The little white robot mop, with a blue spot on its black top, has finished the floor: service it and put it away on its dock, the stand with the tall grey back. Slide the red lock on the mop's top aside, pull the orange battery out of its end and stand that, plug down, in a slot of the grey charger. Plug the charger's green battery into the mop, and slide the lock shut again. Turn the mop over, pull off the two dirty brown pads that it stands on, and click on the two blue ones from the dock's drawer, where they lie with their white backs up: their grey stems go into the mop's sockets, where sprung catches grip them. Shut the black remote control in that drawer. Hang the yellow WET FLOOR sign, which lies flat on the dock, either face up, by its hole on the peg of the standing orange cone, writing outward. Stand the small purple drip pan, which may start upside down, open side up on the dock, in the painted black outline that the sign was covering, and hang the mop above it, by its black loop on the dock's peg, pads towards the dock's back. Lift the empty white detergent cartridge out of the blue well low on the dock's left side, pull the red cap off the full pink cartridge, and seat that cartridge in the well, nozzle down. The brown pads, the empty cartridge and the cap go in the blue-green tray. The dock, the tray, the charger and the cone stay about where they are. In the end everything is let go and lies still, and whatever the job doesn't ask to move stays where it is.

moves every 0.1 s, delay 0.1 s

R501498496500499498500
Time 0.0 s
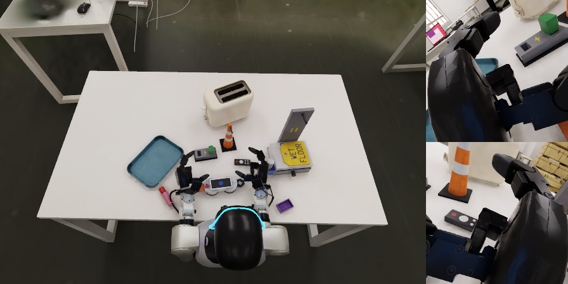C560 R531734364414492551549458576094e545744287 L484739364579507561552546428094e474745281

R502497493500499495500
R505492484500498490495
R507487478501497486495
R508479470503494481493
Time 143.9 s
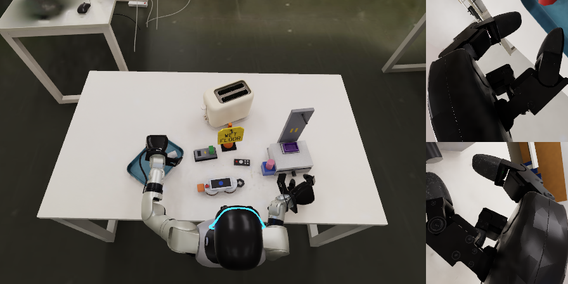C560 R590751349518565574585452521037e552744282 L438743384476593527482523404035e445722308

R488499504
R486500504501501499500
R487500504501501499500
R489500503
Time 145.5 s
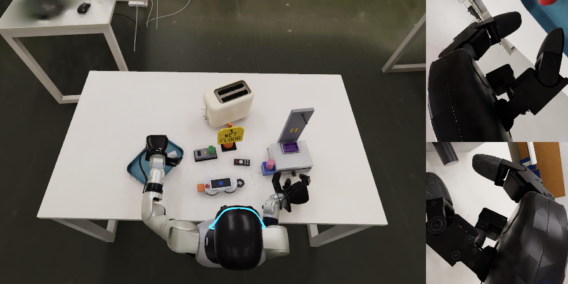C560 R586752350521564574585451518037e549744283 L438743384476593527482523404035e445722308

R498499501
hold
R498499501
hold
R498499501
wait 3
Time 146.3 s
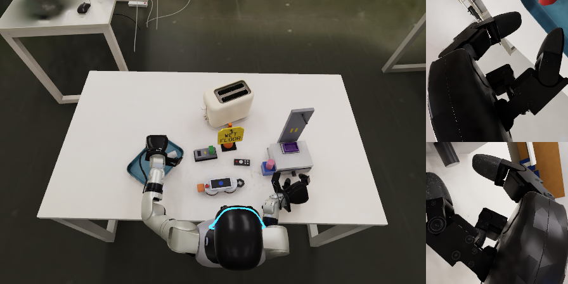C560 R586751350521564574585451518037e549744284 L438743384476593527482523404035e445722308

hold
R501501504
R502503507
R502504506
R502504506
R502504506
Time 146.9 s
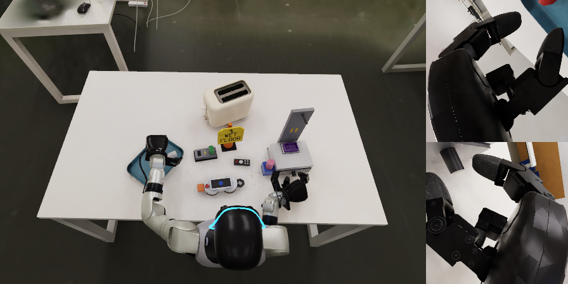C560 R585752352521564574585451519037e549744285 L438743384476593527482523404035e445722308

R503504508
R503504506
R503504506
R503504505
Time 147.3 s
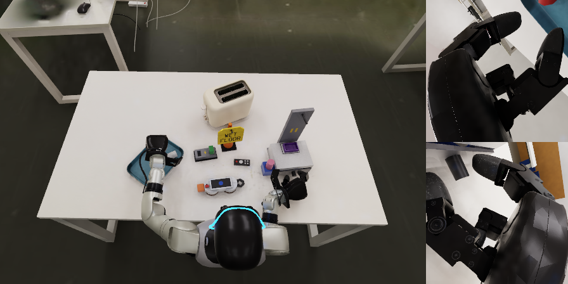C560 R586753355521564574585451519037e549744287 L438743384476593527482523404035e445722308

R502503504500500500461
R502502502500500500461
R502500501500500500473
R501501501500499500487
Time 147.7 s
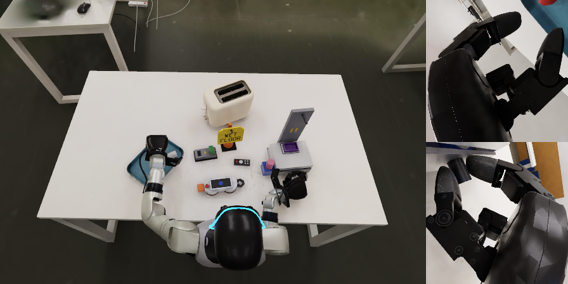C560 R586754356521564574585450518016e549744288 L438743384476593527482523404035e445722308

R501500501500499500487
R500500501500499500487
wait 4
R502501496
R502501491
R503501481
R503501474
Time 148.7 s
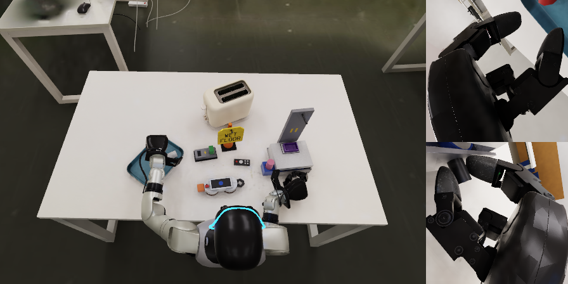C560 R586754354521564574584450519016e549744286 L438743384476593527482523404035e445722308

R504501470
R504501472
R503501480
R502501483
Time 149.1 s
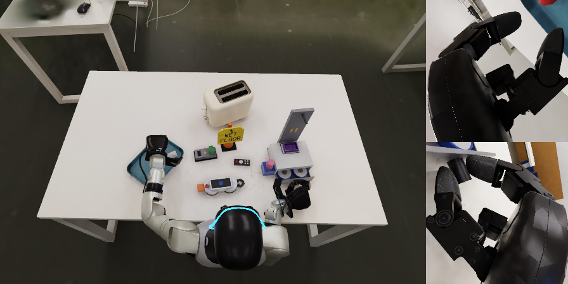C560 R587754345521564574584450520016e549744277 L438743384476593527482523404035e445722308

R502501484
R502501484
R502501487
R502501489
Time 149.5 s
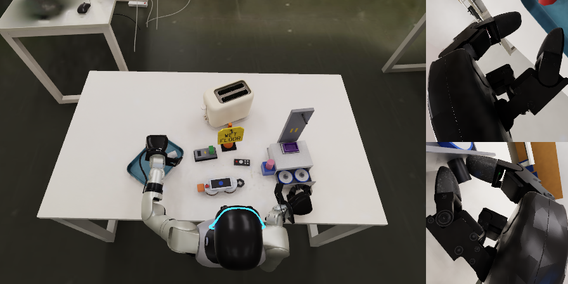C560 R588754340521564574584449520016e548743273 L438743384476593527482523404035e445722308

R502501492
R502501492
R502502491
R502501489
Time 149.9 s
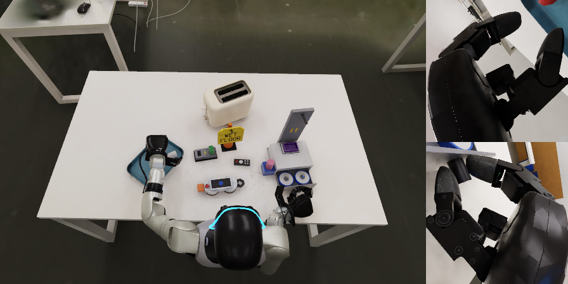C560 R588754338521564574584450520016e548743270 L438743384476593527482523404035e445722308

R502501491
R501501494
R501501496
R501501497
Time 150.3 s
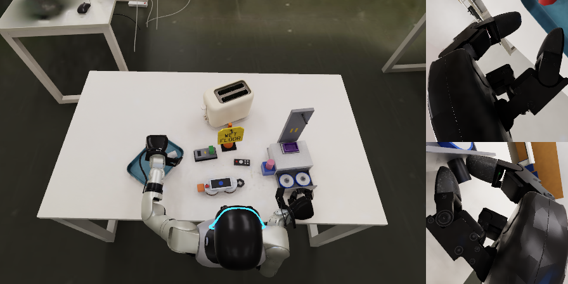C560 R588754336521564574584450520016e548743269 L438743384476593527482523404035e445722308

R501502497
R501501497
R501501497
R501502497
R501502497
R501501497
R501502497
R501502497
R501501497
R501501497
R501501497
R501501497
R501502497
R501502498
R501501498
R501501498
R501501498
R501501498
R501501498
R501501499
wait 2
R501501499499501501527
R501501499499501501527
R501498497499501500519
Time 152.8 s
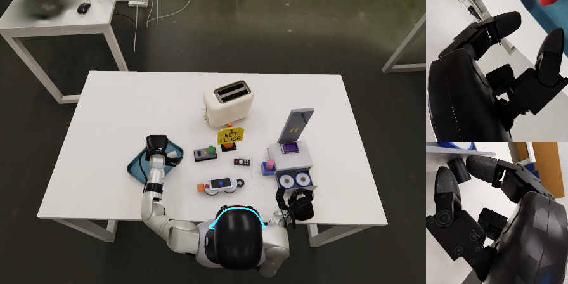C560 R589754335520564574585451519020e547742268 L438743384476593527482523404035e445722308

R499493497500500499514
R497488495499498499511
R495485494498496499509
R492483495496491498509
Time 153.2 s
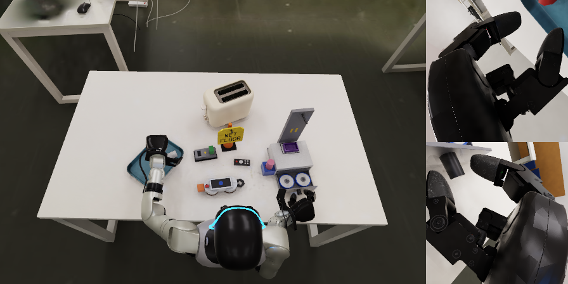C560 R589752333520565573585452520032e548742267 L438743384476593527482523404035e445722308

R490483497494488498508
R487485502492484497510
R485488505491482497509
R482491506490481497511
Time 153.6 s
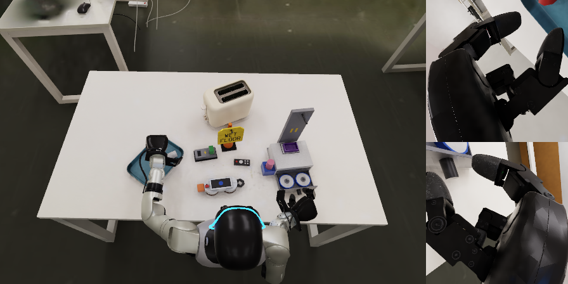C560 R585746333510570571580452536037e553740263 L438743384476593527482523404035e445722308

R480492505489481497509
R475494505489481497510
R472495505489481497509
R467496505489481497509
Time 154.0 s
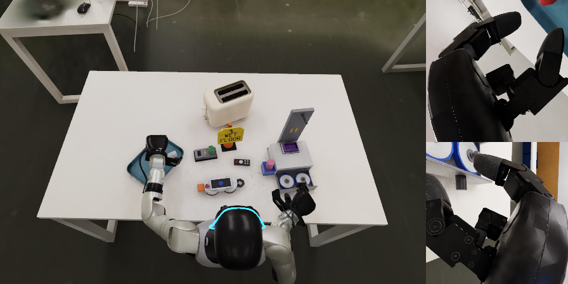C560 R578744335496578562567456560042e561738263 L438743384476593527482523404035e445722308

R465495505489481497508
R463496505489481497508e514499519
R464496505489481496507e511501524
R464497505490482496508
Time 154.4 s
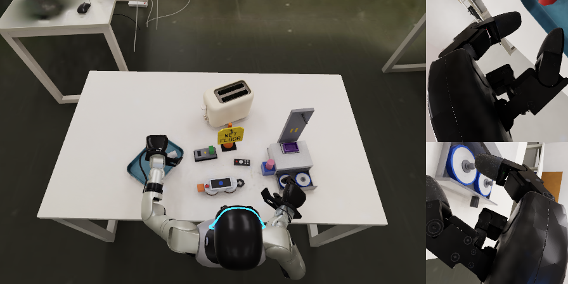C560 R565742337483586548548464580046e568736268 L438743384476593527482523404035e445722308

R465496505490482495507
R464497504489482496508
R466498504489482496508
R464500504489483496509e491505531
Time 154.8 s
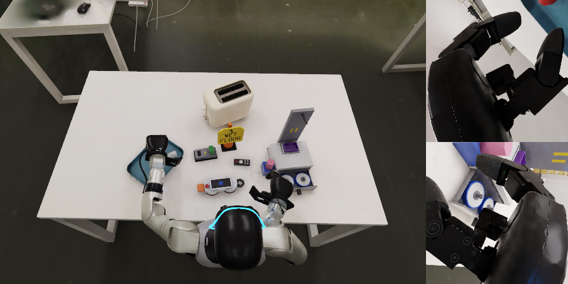C560 R551739340475591533525473593049e571737280 L438743384476593527482523404035e445722308

R463501505489483495508e484506530
R475501504493488495507
R476502504494490494509
R470502504493489496508
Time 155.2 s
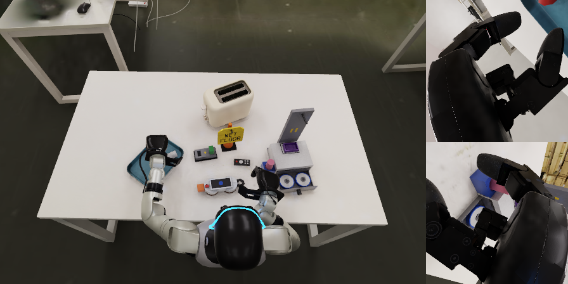C560 R539739341472595517506484598052e566738290 L438743384476593527482523404035e445722308

R467500507494488496507
R467502505493488495509
R465503505493488496508
R465502505494489496507
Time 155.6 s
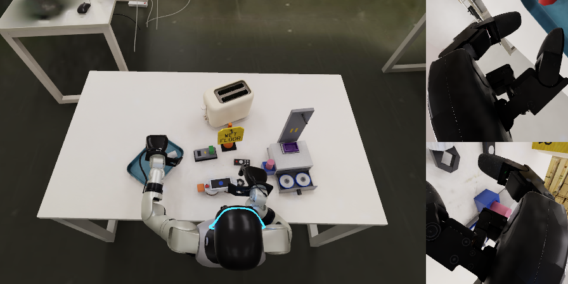C560 R527739342473596506490491599056e560739298 L438743384476593527482523404035e445722308

R477503505496493496506
R481502504497494497508
R483501504497494497508
R481500504497494498507
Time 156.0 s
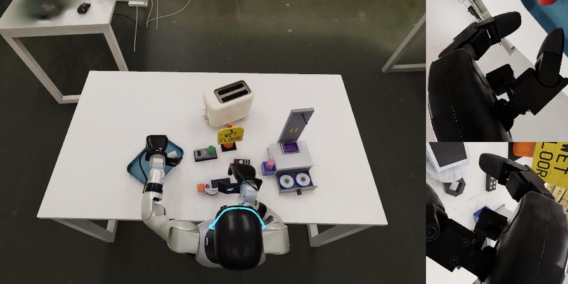C560 R518739343474597498480497598059e554738303 L438743384476593527482523404035e445722308

R485501504498495498506
R488501504498496498505
R491500504499497498505
R491499504500497498505
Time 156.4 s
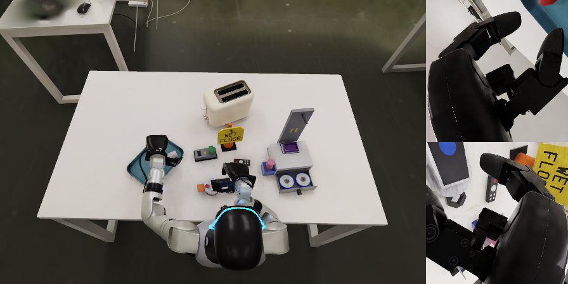C560 R512740344476597492474501597061e550737306 L438743384476593527482523404035e445722308

R491499503500497499505
R491498503500497499505
R491498504500497499505
R494498504500498499505
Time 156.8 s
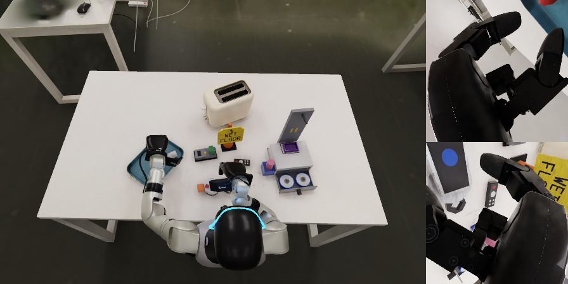C560 R510740344476597490471503596061e549737307 L438743384476593527482523404035e445722308

R497499503500499499505
R498498503501500499505
R499497503502500499505
R499497503
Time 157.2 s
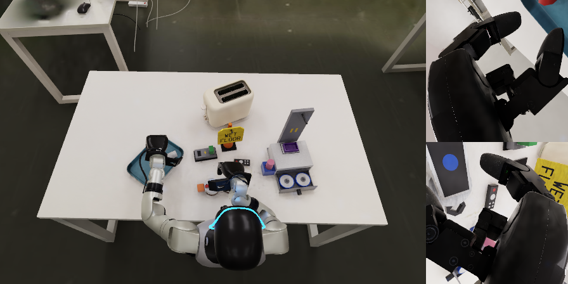C560 R509740344477597489470504595062e548736308 L438743384476593527482523404035e445722308

R499497503
R500498503
R500498503
R500497503
R500497503
R500497503
R500497503
R500497503
R500498503
